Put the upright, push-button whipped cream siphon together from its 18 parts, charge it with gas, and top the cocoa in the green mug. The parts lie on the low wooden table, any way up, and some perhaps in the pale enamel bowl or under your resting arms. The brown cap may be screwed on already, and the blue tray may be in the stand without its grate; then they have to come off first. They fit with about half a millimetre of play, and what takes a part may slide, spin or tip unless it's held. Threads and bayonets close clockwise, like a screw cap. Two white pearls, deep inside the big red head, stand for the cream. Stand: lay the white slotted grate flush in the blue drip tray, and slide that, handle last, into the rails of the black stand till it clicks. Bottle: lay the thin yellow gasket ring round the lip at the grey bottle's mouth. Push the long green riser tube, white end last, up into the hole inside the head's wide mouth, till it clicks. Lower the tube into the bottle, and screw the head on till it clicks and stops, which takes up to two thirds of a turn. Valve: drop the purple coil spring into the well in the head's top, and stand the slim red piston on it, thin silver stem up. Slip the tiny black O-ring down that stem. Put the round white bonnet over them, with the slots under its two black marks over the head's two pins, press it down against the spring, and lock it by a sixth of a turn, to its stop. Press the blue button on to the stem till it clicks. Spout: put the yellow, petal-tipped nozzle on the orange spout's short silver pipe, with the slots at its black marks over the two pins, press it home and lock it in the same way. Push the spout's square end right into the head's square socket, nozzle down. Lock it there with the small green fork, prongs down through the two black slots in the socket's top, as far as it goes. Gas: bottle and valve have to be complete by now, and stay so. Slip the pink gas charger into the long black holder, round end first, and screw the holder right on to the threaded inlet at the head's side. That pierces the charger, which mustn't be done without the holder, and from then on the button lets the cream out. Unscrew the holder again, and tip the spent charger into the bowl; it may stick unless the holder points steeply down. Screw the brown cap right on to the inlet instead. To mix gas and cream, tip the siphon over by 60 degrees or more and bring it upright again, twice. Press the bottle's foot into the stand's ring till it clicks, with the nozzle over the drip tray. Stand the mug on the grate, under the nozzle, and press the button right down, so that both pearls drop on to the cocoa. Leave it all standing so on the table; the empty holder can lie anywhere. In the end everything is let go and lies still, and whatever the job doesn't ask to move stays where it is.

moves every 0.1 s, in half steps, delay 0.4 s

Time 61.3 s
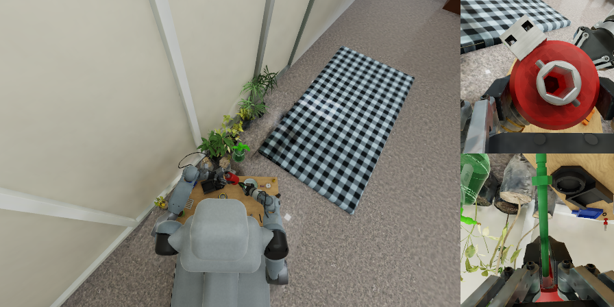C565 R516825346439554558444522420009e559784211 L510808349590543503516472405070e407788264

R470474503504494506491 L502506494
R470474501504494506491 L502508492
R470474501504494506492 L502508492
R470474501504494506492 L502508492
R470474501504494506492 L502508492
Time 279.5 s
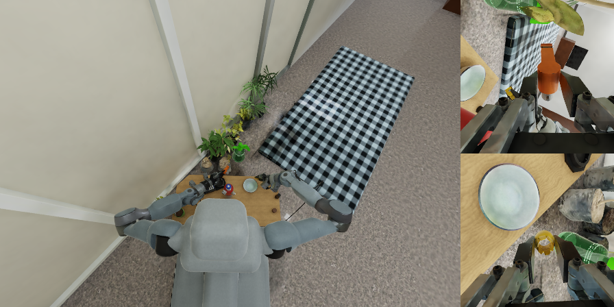C565 R548838358445579529429438533023e626725272 L493813362573527563497409542024e368756271

R425446497552452496490
R426446495552454494490
R427446493552456494490 Le505510485
R425446490554456495490 Le506512483
R427448493555458493490
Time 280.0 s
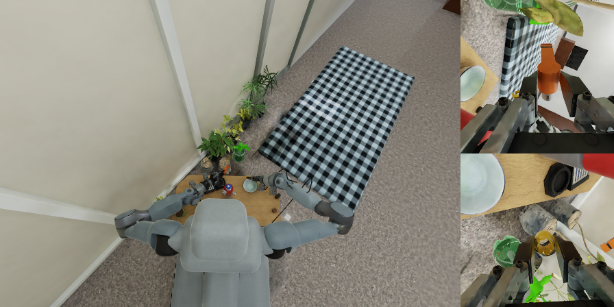C565 R530826356435569533424443469023e627725271 L493813362572527564497409542024e369758269

R428450493555462493490
R428448493555464493490
R437468500537476495490
R442482510520486498490
R467492512509494499490e489524513 Le503508490
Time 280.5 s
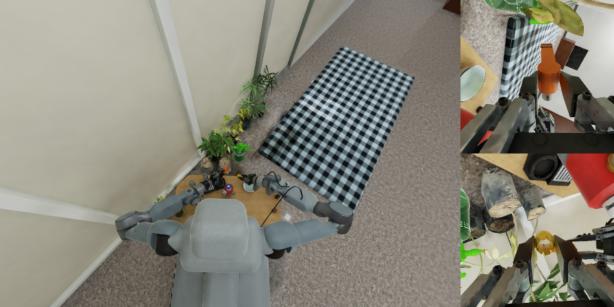C565 R513814354426556538442477422023e626726272 L493813362572527564497409542024e369759267

R491494510e496514499 Le503508490
R501494509
R501494509
R501494509
R501494509
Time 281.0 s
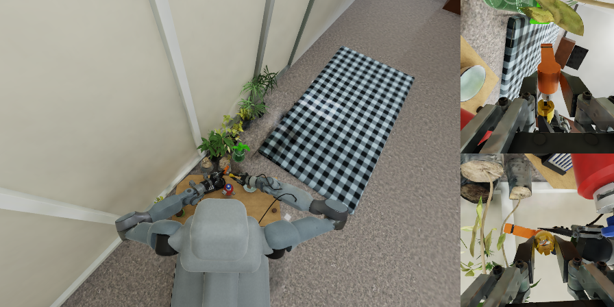C565 R503810353423552538452494412023e625729275 L493813362572527563497409542024e369760266

R499494508
R499494508
R501496504
R501496504
R501496504
R501496504
R501496504
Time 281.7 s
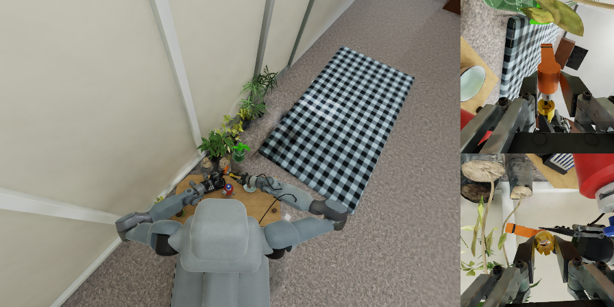C565 R503810354423551538452494412023e625730275 L493813362572527564497409542024e370760266

R499496504
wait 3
R494502504509498497490
R489504507517496493490
R485508501520494492490
R489508496513496494490
R494506494
R496502494
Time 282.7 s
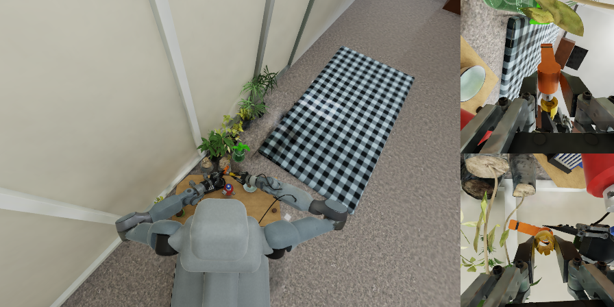C565 R503810356424551541453502412023e624730275 L493813362572527564497409542024e370760266

R496502494
R497502495
R497502495
R497502495
R497502495
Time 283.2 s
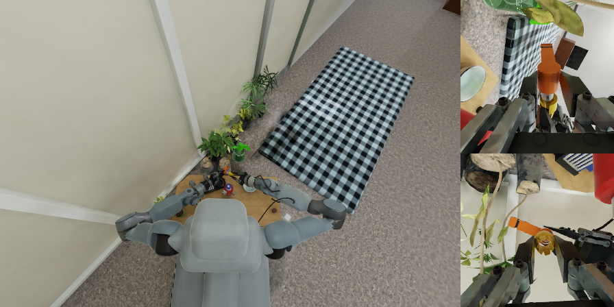C565 R501810356425550543454508411023e624731276 L493813362572527564497409542024e370760266

R499504497
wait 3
R498502499492502504490
R496502499487502508490
R497500501484504510490
R498498506484506511490
R496500505489504507490
R493502508
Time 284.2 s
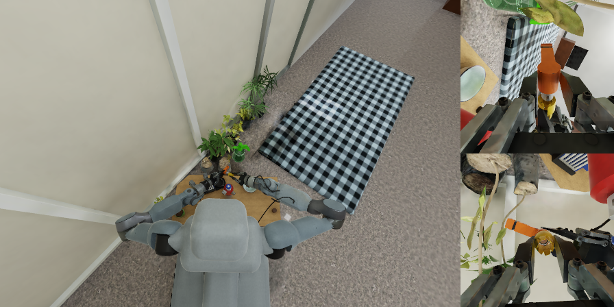C565 R500811355424551541454502411023e624732277 L493813362572527564497409542024e370760266

R489500509
R486498510
R486498510 L503498497
R484498510 L508496496
R487496508 L511494493
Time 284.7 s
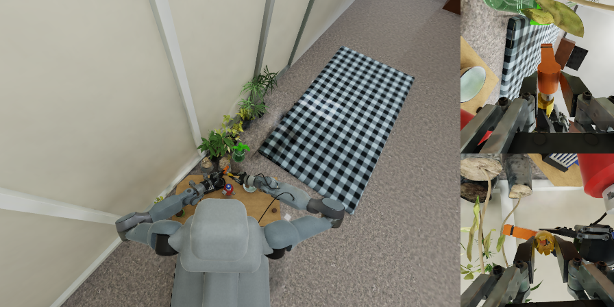C565 R499812356423550539452493413023e623733278 L493813363572527564497409542024e370760266

R485494508 L513492492
R482494509 L514492490
R484494510 L516490489
R487492506 L519488487499504496490
R490490505 L521486486499504496490
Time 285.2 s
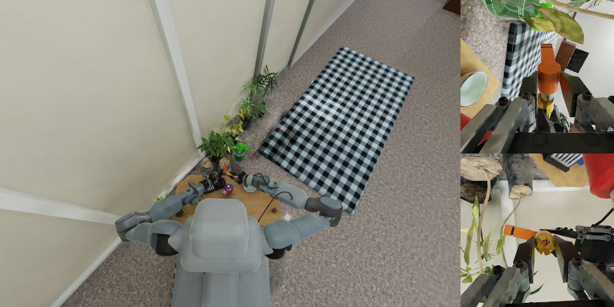C565 R498813357423551539451493413023e622734280 L491814364571528565498409542024e369760266

R491490503 L522486484499506496490
R491490503 L524486485499506496490
R491490503 L524486485499506496490
R491490503 L522486484500504494490
R491490503 L522486484500504494490
R491490503 L524486485499504496490
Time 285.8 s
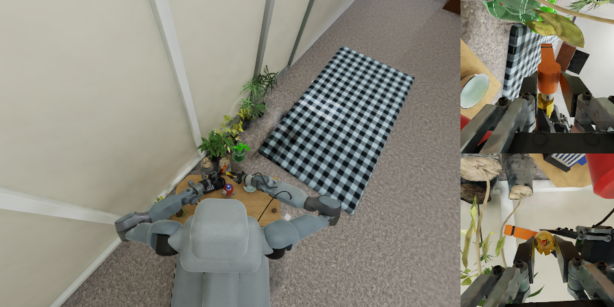C565 R497814358423551539451493413023e621735281 L490815365570529565498409542024e369760266

R491490503 L524486485501506496490
R491490503 L524486485501506496490
R490490505 L524486485500506494490
R491490503 L524486485500504494490
R491490503 L524486485499504496490
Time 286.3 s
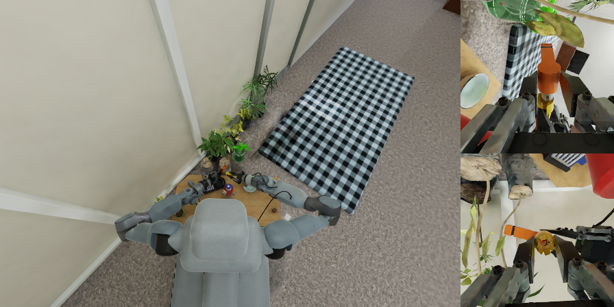C565 R497814358423551539451493413023e621735281 L490815365570529565498409542024e369760266

R491490503 L524486485499506496490
R492490504 L524486485501506496490
R491490503 L524486485502506494490
R491490503 L524486485500504494490
R491490503 L524488485499504496490
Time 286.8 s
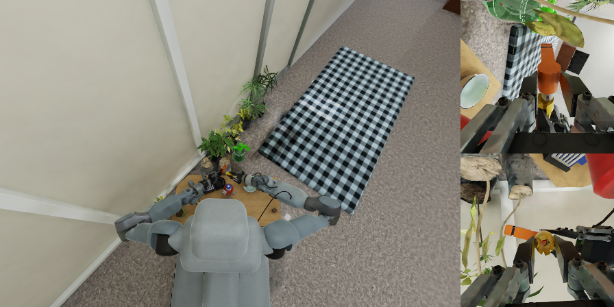C565 R497814358423551539451493413023e621735281 L490815365570529565498410543024e369760266

R491490503 L524488485499504496490
R491490503 L524488485499506496490
R491490503 L524486485500506494490
R498488499 L524486485500506494490
R505486497 L524486485499504496490
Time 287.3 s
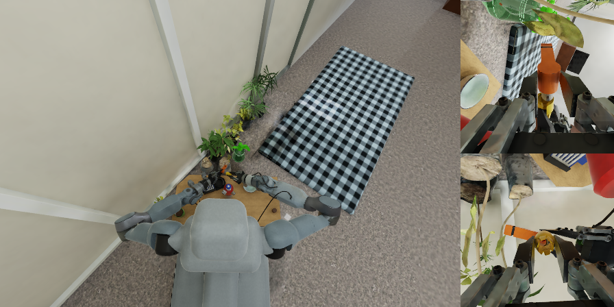C565 R497814358423551539451493413023e621735280 L490815365570529565498409542024e369760266

R508486496 L521488486
R504488499 L519490487
R504490499 L514494490
R507490498 L511494491
R511490497 L511496493
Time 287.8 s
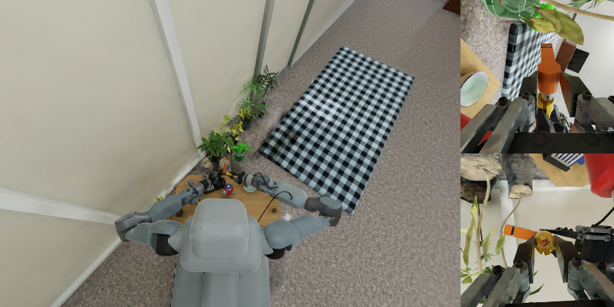C565 R498813357423551539451493413023e622734279 L491814364571529564498409542024e369760266

R511490497 L508498496
R506492500 L503500497
R500494500
R499494502
R499496502
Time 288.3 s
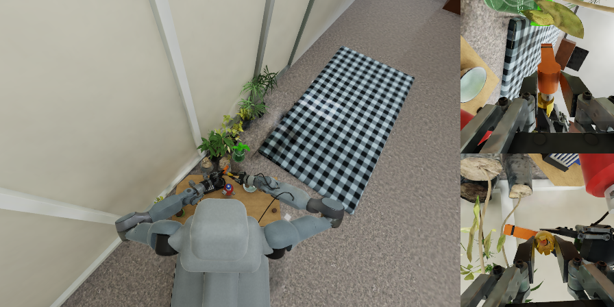C565 R500812356423550539451493413023e623733278 L493813362572528563497410543024e370760266

R499496502
R499496502
R499496502
R499496502
R501496503
R501498503
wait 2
R499498504500498500490
R499498504
R498500506
R494502504
R494502504
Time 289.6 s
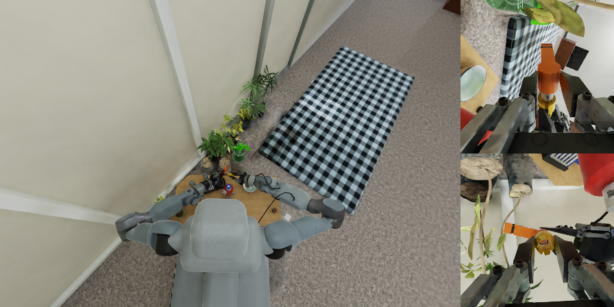C565 R500811355422550538452493413023e623732277 L493813362572528563497410543024e370760266

R494502504
R496500505
hold
hold
hold
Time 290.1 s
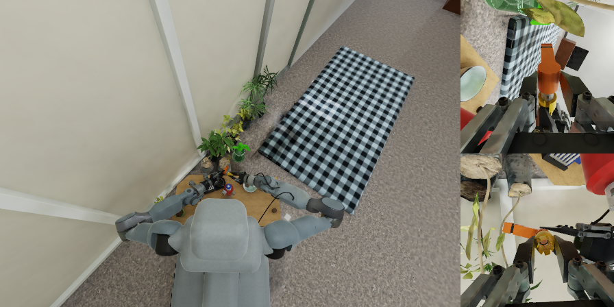C565 R499811356422550538452493412023e623733278 L493813362572528564497410543024e370760266

R499500502
R498502499
R495502503
R491504503
R490504505
R490504505
R490504505
R490504505
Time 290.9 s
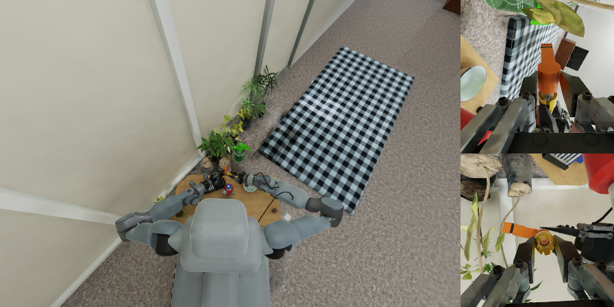C565 R498812357422550538452493412023e622733279 L493813362572528564497410543024e370760266

R492502504
R496500501
hold
hold
hold
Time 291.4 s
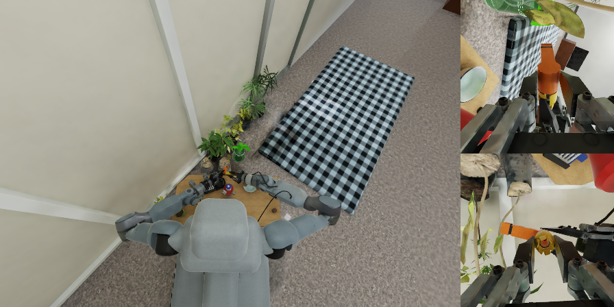C565 R496813358422550538452493412023e621735281 L493813363572528564497410543024e370760266

hold
R498500499482504509490
R498500499464510520490
R498500499459512522490
R498500499459514522490
R497498501457514522490
R499500502459512522490
R499500502459512522490
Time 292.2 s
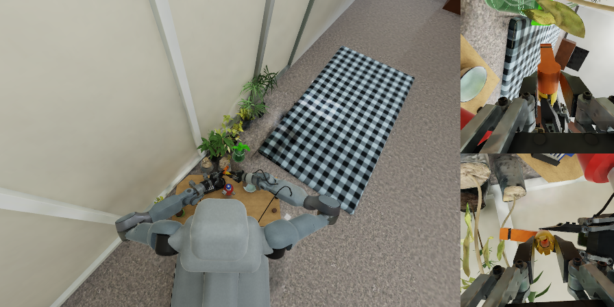C565 R496813358419549533449470419024e620736282 L493813362572528564497410543024e370760266

R499500502459514522490
R499500502459514522490e491524495
R499500502459512522490e492526493
R499500502458512524490
R499500502459514522490
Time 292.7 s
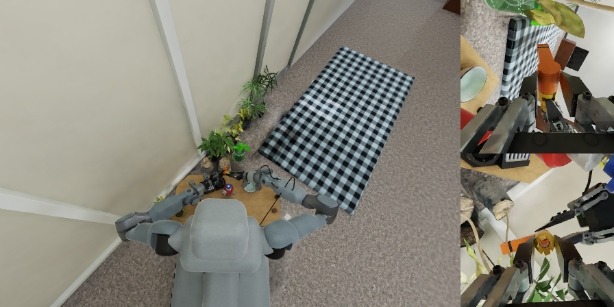C565 R495812358413543525451433445024e619739282 L493813363572528564497410543024e370760266

R499500502459514522490
R499500502459514522490
R499502502477508513490
R499502502492502504490
hold
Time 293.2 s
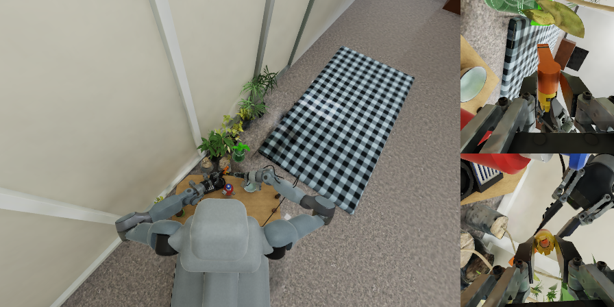C565 R495812358408533521463409481024e617743282 L493813363572528564497410543024e370760266

hold
hold
R499502502500500500514
R500502500500500500514
R500500500500500500512
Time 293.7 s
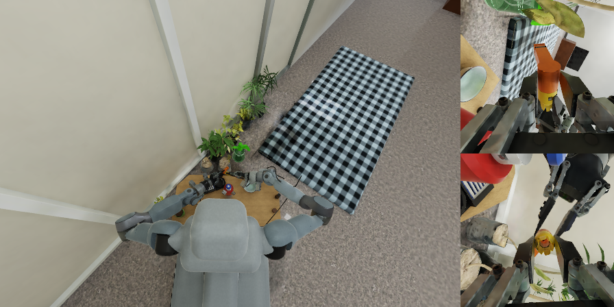C565 R495812358407530520468406492024e616744282 L493813362572528564497410543024e370760266

L492504506
L491504508
L492504506
L494504504
L494502504
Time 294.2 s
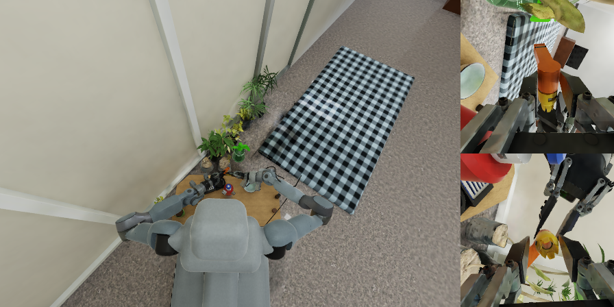C565 R495812358407530520468405493036e616745282 L494812362573527563497410543024e370760266

L494502504
L494502504
L494502504
L494502504
L495502503
L497502503
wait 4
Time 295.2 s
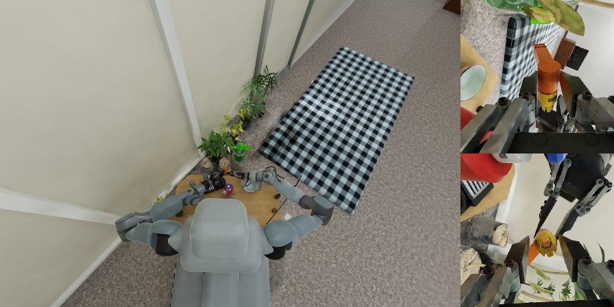C565 R495812358407530520468406493036e617744281 L493813362572528563497410543024e369759265

R530492493 L468484489517506512490
R559482486 L434470476532512525490
R583476485501502498540 L413470457539516536490
R583470483503500499540 L418470443542518539490
R573470484502500501540 L435480443537516533490
R561476486500502500524 L453488445531514527490
R547484484500500500513 L468496451525512521490
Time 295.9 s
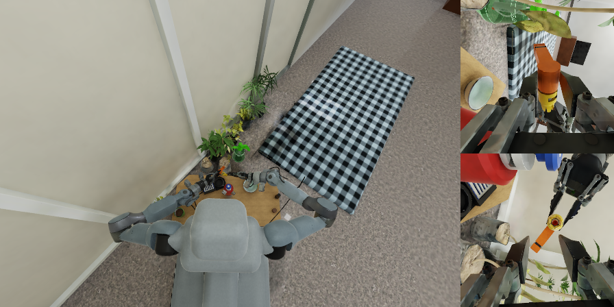C565 R505809355407530520468406493046e620740277 L482808359572527564515404523024e363749264

R543486485500500500505 L474500458519510519490
R537492485 L480502460519508519490
R535496482 L482502458520508517490
R534502473479510506500 L484506453522510518490
R537506466459522510500 L484508453523510520490
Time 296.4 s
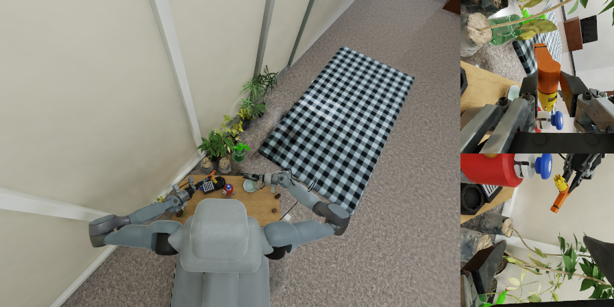C565 R520803351407530520468405492090e626730268 L469805349573526563540409493024e354731259

R528518459447528514500 L488510454519508519490
R516522459442528517500 L493510458517508518490
R505530458441528519500 L495512456519508519490
R501530458441528521500 L495514456522508518490
R489538456440528522500 L501520452521510520490
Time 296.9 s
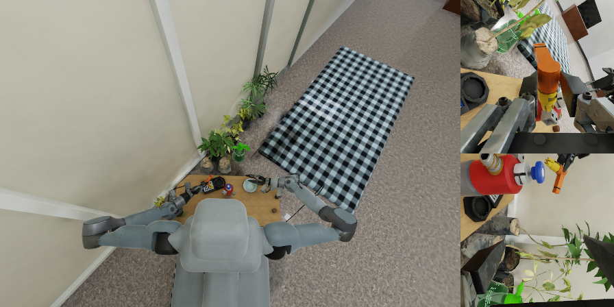C565 R529803346408528527476405518090e629725262 L464805339573526563554421471024e353724258

R482540458442528523500 L500524454520510521490
R471546459441528525500 L503520459519508519490e502512482
R464548461443528527500 L506520462518506516490e502516480
R453552464442528529500 L512522464520506517490
R449556464442526529500 L514526463522508518490
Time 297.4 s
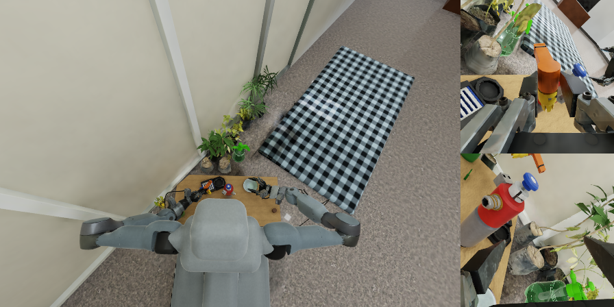C565 R529810338411527537505426567090e629724259 L463808330573526563563440451024e352723257

R439556467446524531500 L522530459523508520490
R435556472448526529500 L526534460524508523490
R442550477456520524500 L545542454529512526490
R452540478467514519500 L556554451536514531490
R476524490482508509500e489532490 L554550459530510525490e531574451
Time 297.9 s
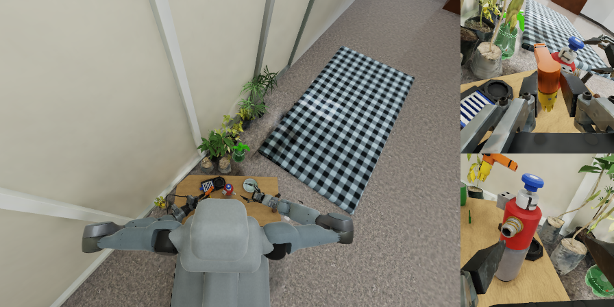C565 R518821331415524547540473587090e627731261 L466813321573526563568464436024e354729253

R490512491495502503500e495518484 L541542471521506520490e530560455
L518522489511502512490
L505508497
hold
hold
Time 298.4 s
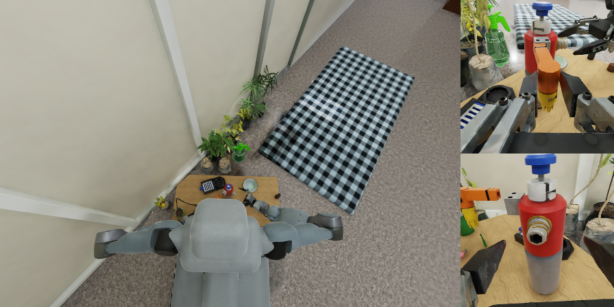C565 R509829328417525551552500585090e623741263 L479824312574525562565500424024e358742247

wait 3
R479508514
R458514524500504500500
R466506520
R474506517
R475512517
R470508520e484530499
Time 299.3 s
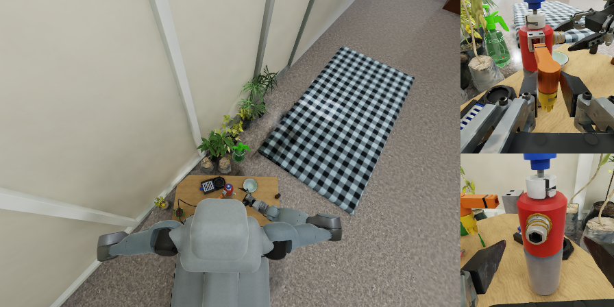C565 R505831330418525552554500584090e622744263 L479825311574526563565501424024e360745244

R484504516e490522491
R488504511
R487506508
R485504508
R489504509
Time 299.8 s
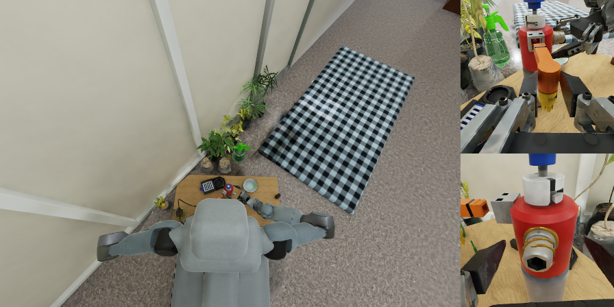C565 R498832334418525552554500584090e618750265 L479825311574526563565501424024e360745244

R490504511
R488504511
R491502510
R496500505500502500460e496508492
R501500504500502500460e499506491
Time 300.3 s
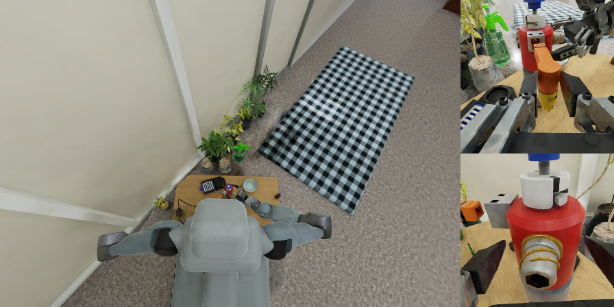C565 R495834336418525552554500584090e617753265 L479825311574526563565501424024e360745244

R500500500499500502460
R500500500499500502460
R500500500498500499460
R498500499498500499460
hold
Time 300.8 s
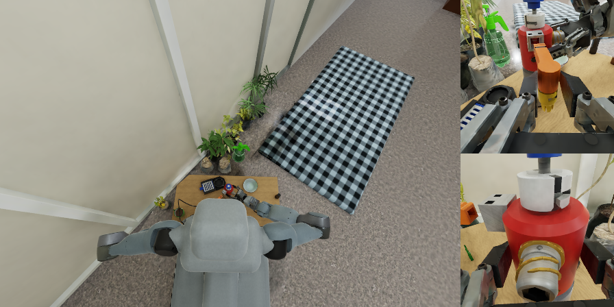C565 R494834337419524553554500584068e616755265 L479825311574526563565501424024e360745244

hold
hold
hold
hold
hold
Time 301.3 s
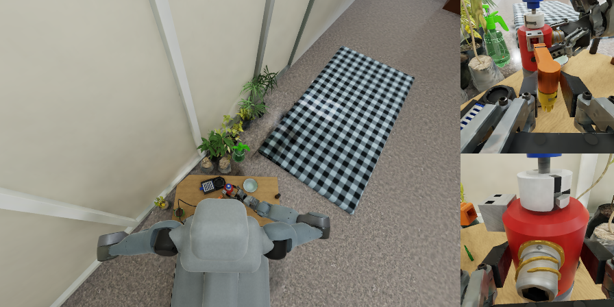C565 R494834337419525553555500584068e616755265 L479825311574526563565501424024e360745244

L503500505
L505500510499502497490
L505498516
L504498520501502498490
L505498516
L500498513
L500498506
L499498504
L499498504
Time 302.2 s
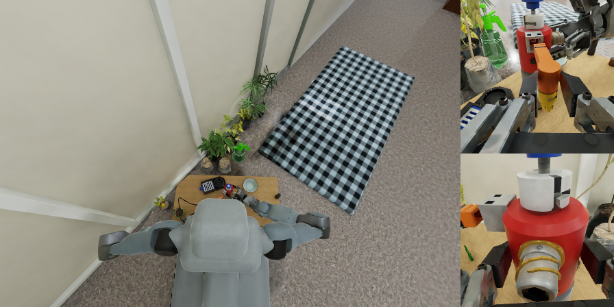C565 R494834337419525553554500584068e616755265 L481825313575525561563500422024e360746245

L499498504
L499498504
L499498504
hold
hold
hold
hold
L499498502
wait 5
L502500501
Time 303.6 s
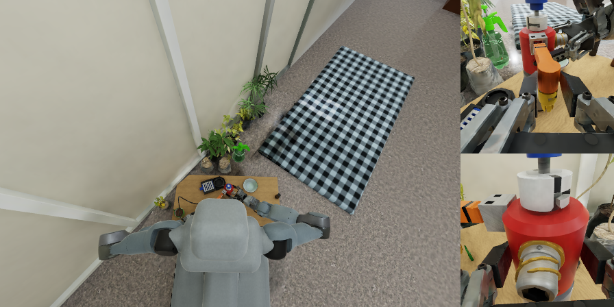C565 R494834337419525553554500584068e616755265 L481824314575525561563500422024e360746246

L504500501
L505500504
L508500507
L508500509
L508500509
L504500506
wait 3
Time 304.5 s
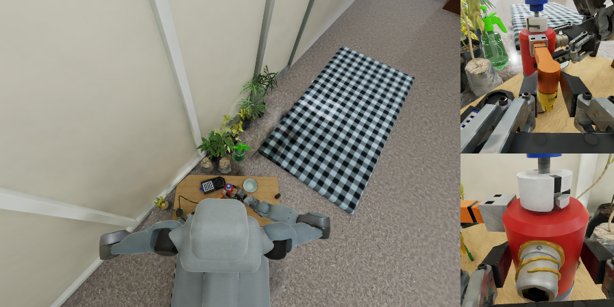C565 R494834337419525553554500584068e616755265 L482824316575525561563500422024e361747246

hold
L502498501
L508498509
L514500515
L511498512
L508498509
L510500509
L509498511
L509498511
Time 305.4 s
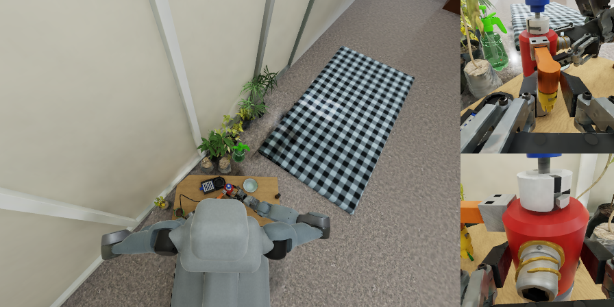C565 R494834337419525553554500584068e616755265 L484824318575525561563500422024e362749246

L509500511
L511498512
L508498509
R495500496 L504498508
R496500494 L504498506
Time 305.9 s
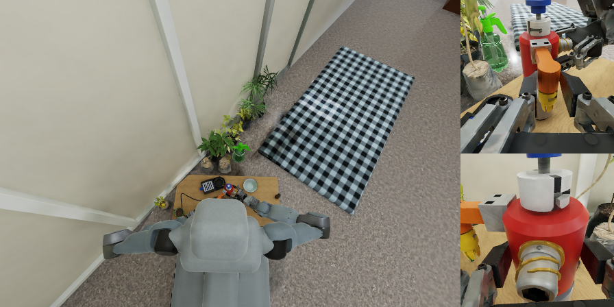C565 R495834338419525553555501584068e616755265 L486824320575526561563500422024e362750246

R496500494 L504498506
R495500496 L504498506
R493500496 L504498506
R494500494 L504498506
R494500494 L504498506
R493500496 L503498505
R493500496 L503498505
R494500494 L504498506
R494500494 L504498506
R493500496 L503498505
R493500496 L499498502
R494500494 L496498499
R494500494 L496498499500500500514
R495500496 L498498499500500500514
R495500496 L499498502500500500512
R496500499
hold
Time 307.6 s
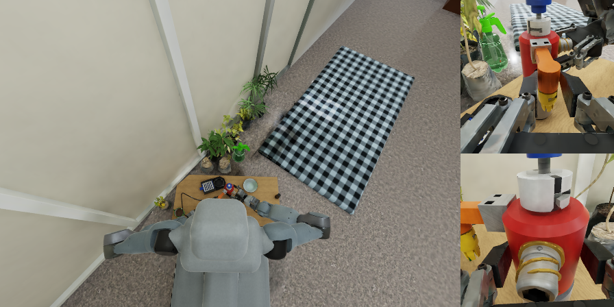C565 R495834338419525553555500584068e616754265 L486825320575526561563500422024e363751247

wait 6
L483494486
L472490476
L471492474
L486494485
L489496488
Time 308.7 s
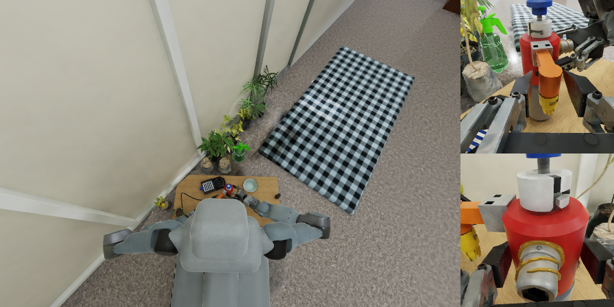C565 R494834337419525553554500584068e616755265 L485823320575525561563500422036e362749247

L487494487
L486496485
L487496487
L489496488
L489496488
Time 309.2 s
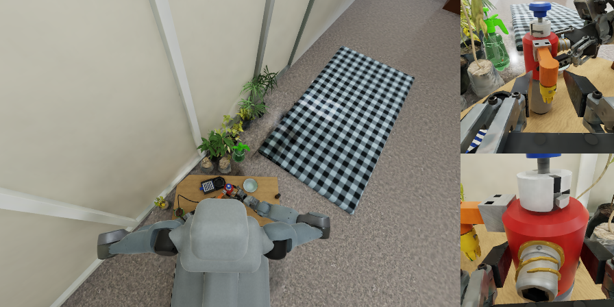C565 R494834337419525553554500584068e616755265 L480822316575526561563500422036e359744247

L490496486
L493498489e499494489
L498500493e502500488
hold
hold
